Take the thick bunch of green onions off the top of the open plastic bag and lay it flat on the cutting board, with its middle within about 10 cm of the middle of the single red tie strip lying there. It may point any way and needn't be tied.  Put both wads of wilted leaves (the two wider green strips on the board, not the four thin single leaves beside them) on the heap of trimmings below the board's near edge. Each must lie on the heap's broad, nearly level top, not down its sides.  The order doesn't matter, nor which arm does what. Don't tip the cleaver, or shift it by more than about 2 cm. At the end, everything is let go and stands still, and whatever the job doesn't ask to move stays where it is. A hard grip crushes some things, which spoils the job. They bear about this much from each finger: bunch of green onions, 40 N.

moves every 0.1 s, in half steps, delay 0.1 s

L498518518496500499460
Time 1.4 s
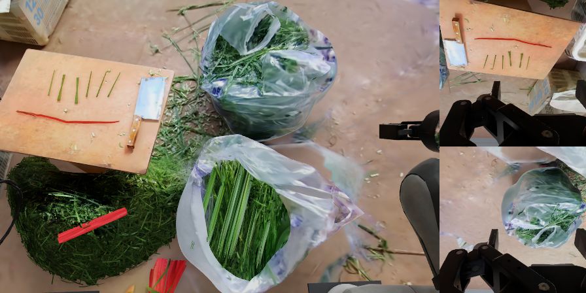C566 R593671337497588548400499494088e585628186 L373667329496586551400498496088e394629178

L496534539494500500460
L493558569490502499460
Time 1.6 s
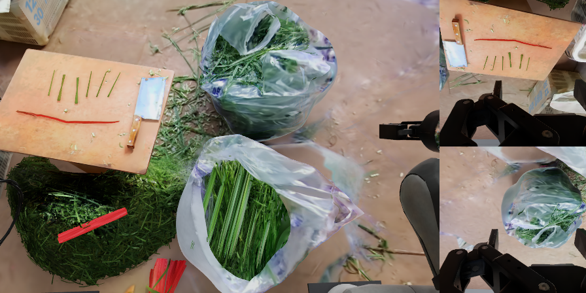C566 R593671337497588548400499494088e585628186 L373669331496587550400498496079e394627181

L490568583487502500460
L488580595484502499464
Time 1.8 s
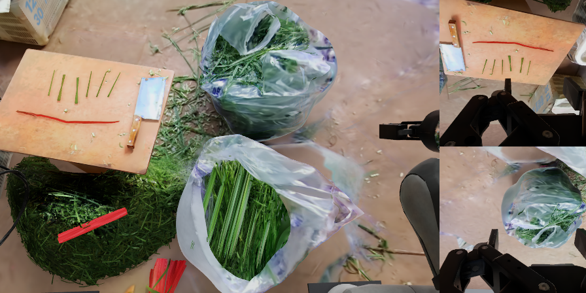C566 R593671337497588548400499494088e585628186 L372676338496589546400498496059e392619190

L489584601484502499474
L487586605482502498484
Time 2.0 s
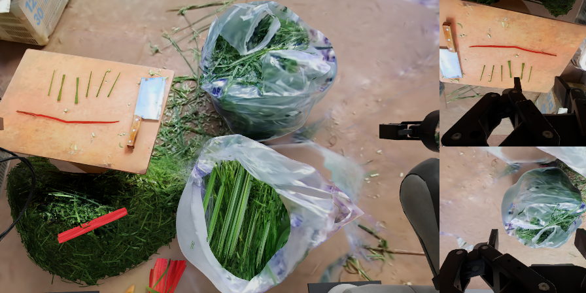C566 R593671337497588548400499494088e585628186 L371685347497591541400498497039e390610204

L487584605482502498494
L488584603484502499500
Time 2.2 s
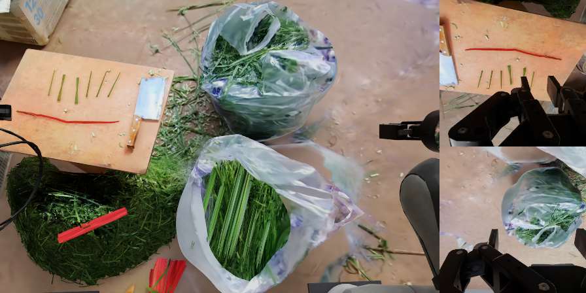C566 R593671337497588548400499494088e585628186 L370694358497594534400498498027e388603222

L488584603484502497500
L486586603484502497500
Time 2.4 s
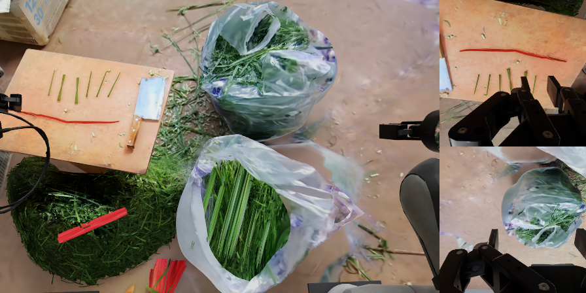C566 R593671337497588548400499494088e585628186 L369704368498596528400498498027e387601239

L485584605482502498500
L490586604482502498500
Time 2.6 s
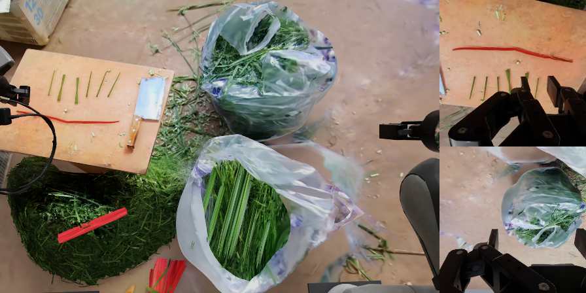C566 R593671337497588548400499494088e585628186 L367713378499597523400499499027e388602256

L490588604482502498500
L489588601484502499500
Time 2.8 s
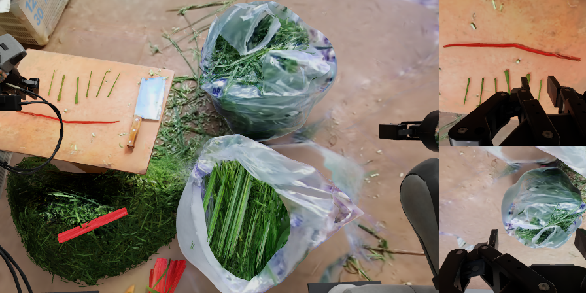C566 R593671337497588548400499494088e585628186 L366722388499599516400499500027e389607272

L489588601484502499500
L489590599484500497500
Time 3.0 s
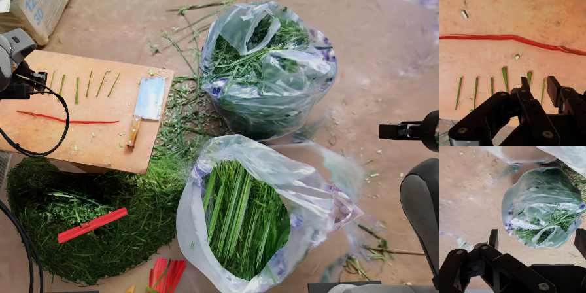C566 R593671337497588548400499494088e585628186 L365732398499599510400499500027e389615287

L488594597484500497500
L490592585488502498500
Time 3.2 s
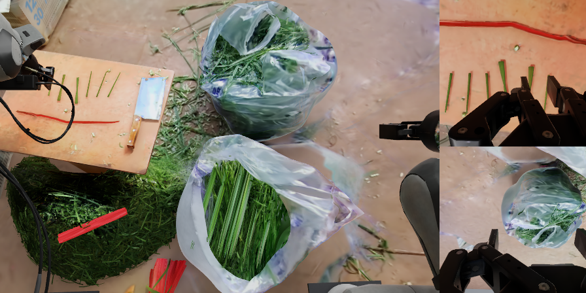C566 R593671337497588548400499494088e585628186 L364742408500600505400500500027e389625299

L492588577492502499500
L495568555
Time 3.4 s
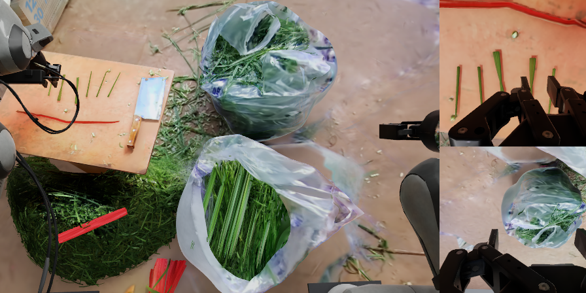C566 R593671337497588548400499494088e585628186 L363752416500600501400500501027e387637308

L496556539
L499526516
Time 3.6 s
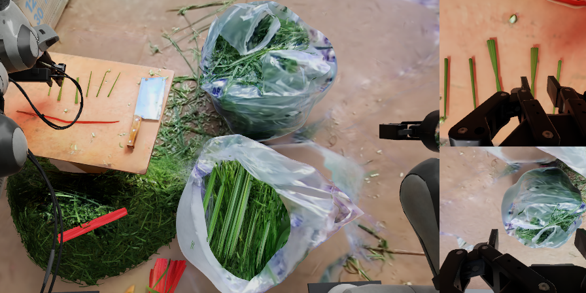C566 R593671337497588548400499494088e585628186 L363759421500600500400500501027e386645313

L500506506
L500494500
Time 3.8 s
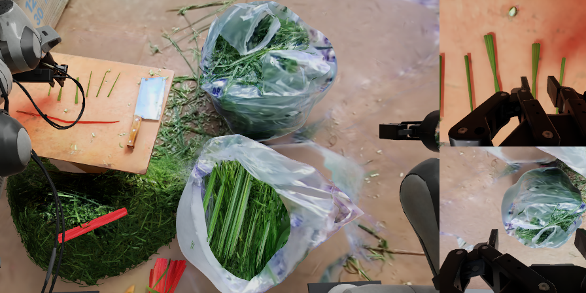C566 R593671337497588548400499494088e585628186 L362761422500600500400500501027e386648315

L501498498
hold
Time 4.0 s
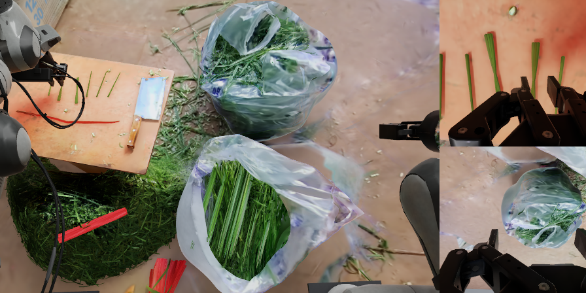C566 R593671337497588548400499494088e585628186 L362761423500600500400500501027e386648315

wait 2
L499506504
L499510504
L498512506
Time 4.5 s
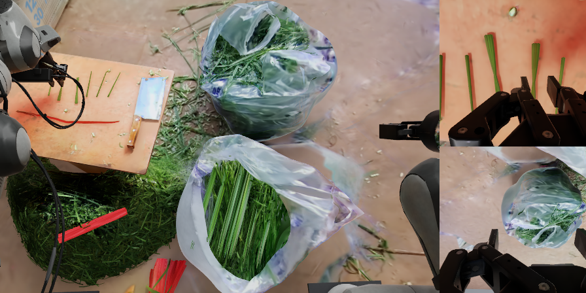C566 R593671337497588548400499494088e585628186 L362761422500600500400500501027e386648315

L500512506
L500512506
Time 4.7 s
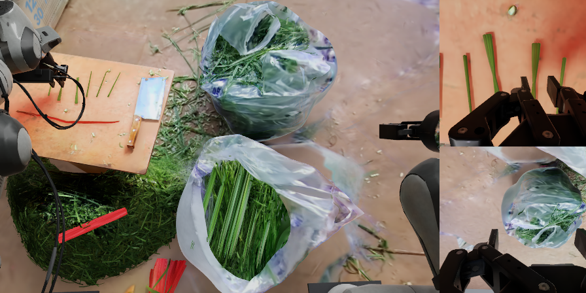C566 R593671337497588548400499494088e585628186 L362763423500600500400500501027e386649315

L498512506
L498514506500498500500
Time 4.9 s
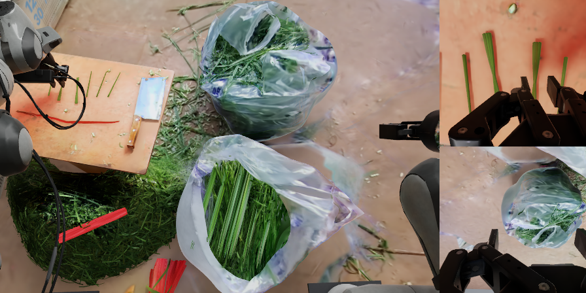C566 R593671337497588548400499494088e585628186 L362764423500600500400500501027e385650316

L498512506
L499510504
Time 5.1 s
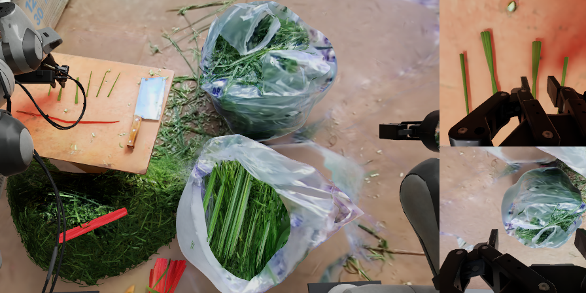C566 R593671337497588548400499494088e585628186 L362765423500600500400500501027e385651316

L499510504
L499512504
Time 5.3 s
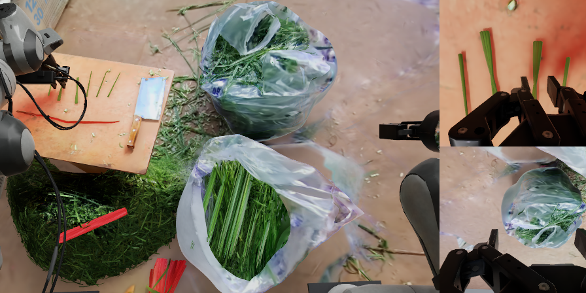C566 R593671337497588548400499494088e585628186 L362766424500600500400500500027e385652316

L501512504
L501512504
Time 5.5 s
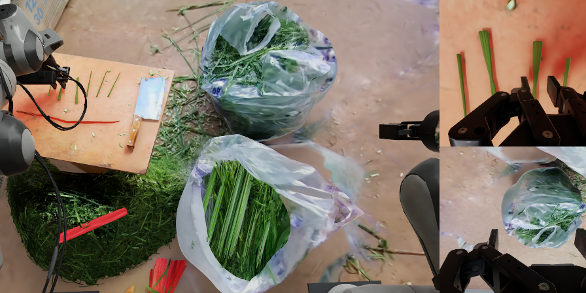C566 R593671337497588548400499494088e585628186 L362767424500600499400500500027e385653317

L499510502
L499514502
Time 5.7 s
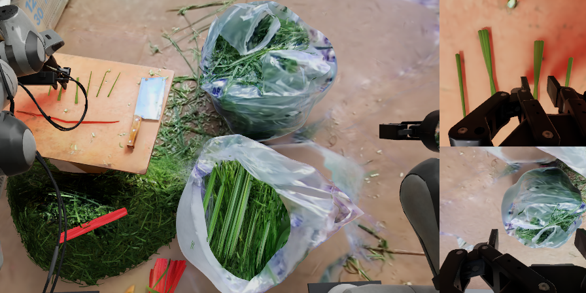C566 R593671337497588548400499494088e585628186 L362768424500600500400500500027e385654317

L499516502
L499514502
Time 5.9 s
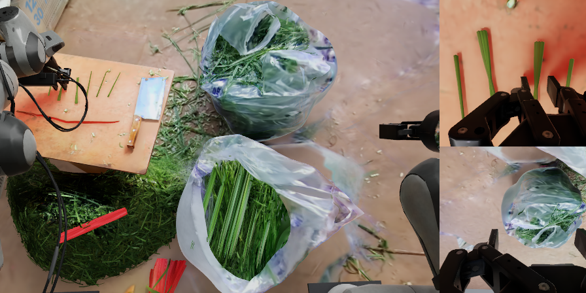C566 R593671337497588548400499494088e585628186 L362769424500600500400500500027e385654317

L500500500
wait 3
L500500500500500500473
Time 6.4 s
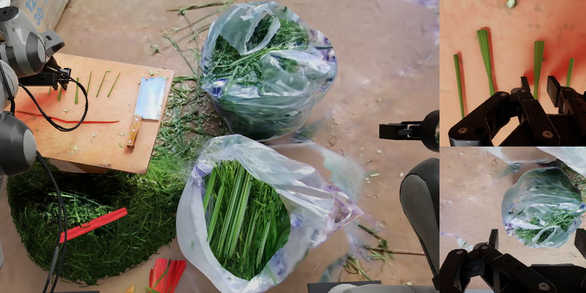C566 R593671337497588548400499494088e585628186 L362769424500600500400500500027e385654317

L500500500500500500473
L500500500500500500476
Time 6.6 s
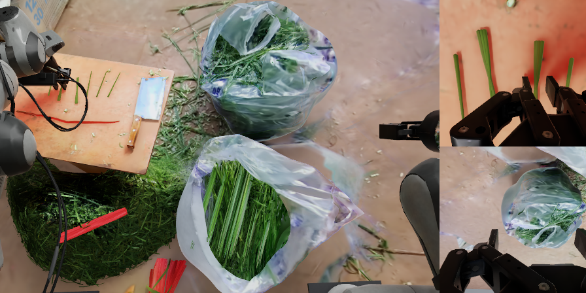C566 R593671337497588548400499494088e585628186 L362769424500600500400500500019e385654317

L501500498500500500486
L500500500500500500489
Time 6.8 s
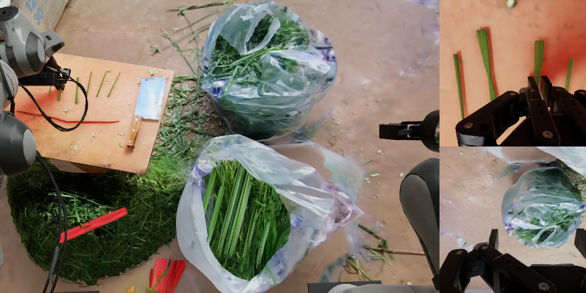C566 R593671337497588548400499494088e585628186 L362769424500600500400500500011e385654317

L500500500500500500490
L501478498500500500490
L501454496
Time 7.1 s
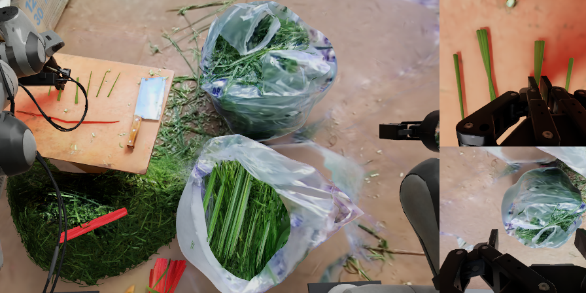C566 R593671337497588548400499494088e585628186 L362769424500600500400500500010e385653317

L505434466
L507432437
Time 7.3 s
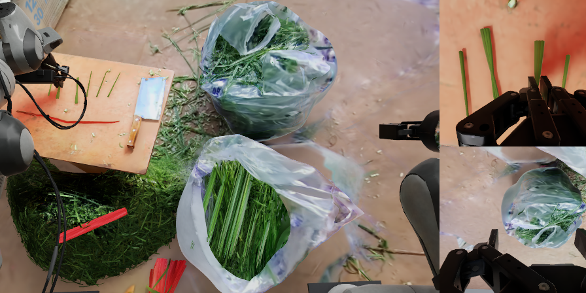C566 R593671337497588548400499494088e585628186 L362763423501600500400501500010e385650315

L514460397
L518482378501498503490
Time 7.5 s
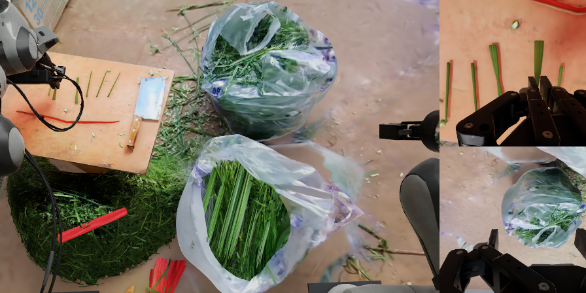C566 R593671337497588548400499494088e585628186 L363757416501600499400501500010e386640310

L520498364
L518494365
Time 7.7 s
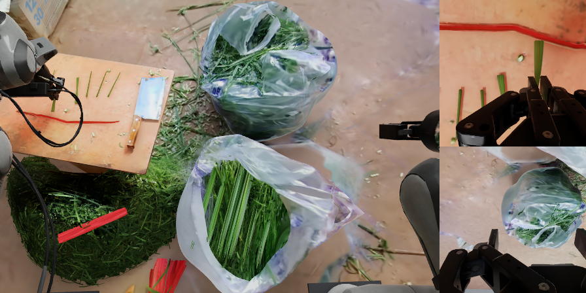C566 R593671337497588548400499494088e585628186 L366756403500600499400500500010e388630303

L517490367500498500490
L517492367
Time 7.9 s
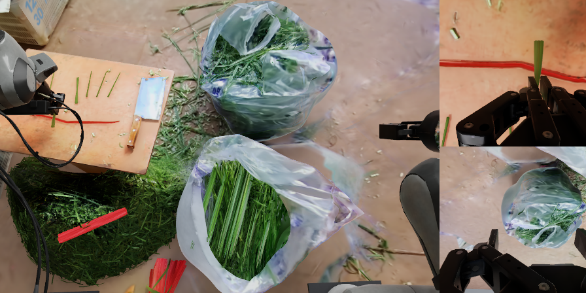C566 R593671337497588548400499494088e585628186 L368755389500600499400500499010e389622295

L519494368502496501490
L519492368
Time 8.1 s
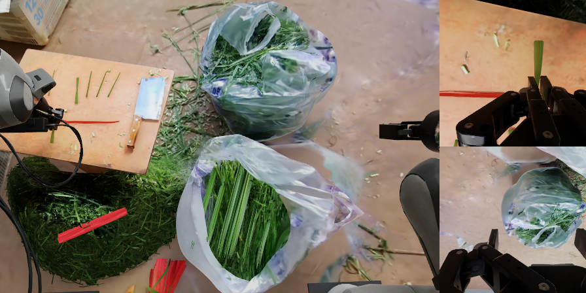C566 R593671337497588548400499494088e585628186 L370755376501600499400501498010e389615287

L517492367
L517492369501498503490
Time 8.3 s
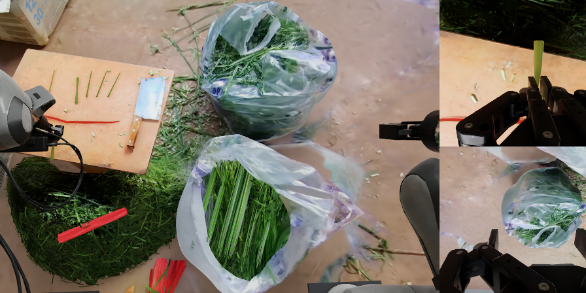C566 R593671337497588548400499494088e585628186 L372754362501600499400501497010e390610278

L518510371
L519526374502498501490
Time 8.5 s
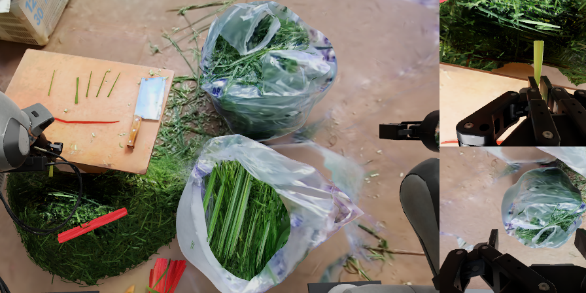C566 R593671337497588548400499494088e585628186 L374754348500600499400500497010e389606269

L515564395
L512590418502498501490
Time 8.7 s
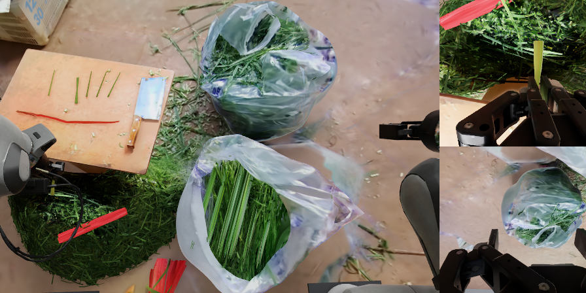C566 R593671337497588548400499494088e585628186 L377758335500600499400500496010e389604265

L506616456
L504624482
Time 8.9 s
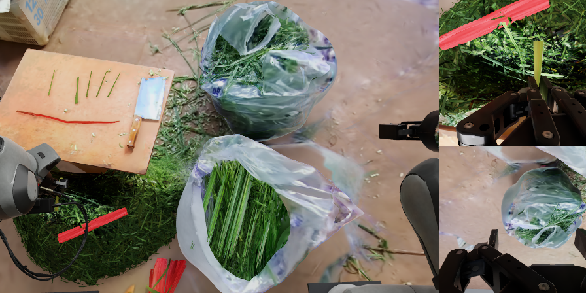C566 R593671337497588548400499494088e585628186 L378768327500600500400500496010e389607272

L501608503
L499592508
